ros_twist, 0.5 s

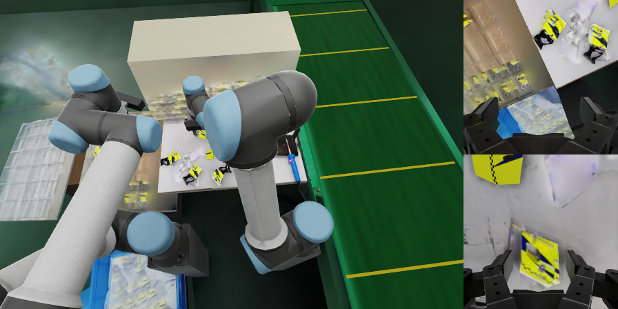R 461 101 21, 0 0 -100, 4 100 0, 56. L 277 303 242, -1 0 -100, -43 -90 0, 85. Camera -157 4 924, 48 -2 -88, -7 -100 -1

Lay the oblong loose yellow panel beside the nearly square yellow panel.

right_twist: {linear: {x: 0.000, y: -0.001, z: -0.001}, angular: {x: 0.00, y: 0.00, z: 0.01}}
right_gripper: {position: 0.033}
left_twist: {linear: {x: 0.000, y: 0.000, z: 0.000}, angular: {x: 0.00, y: 0.00, z: 0.00}}
left_gripper: {position: 0.084}
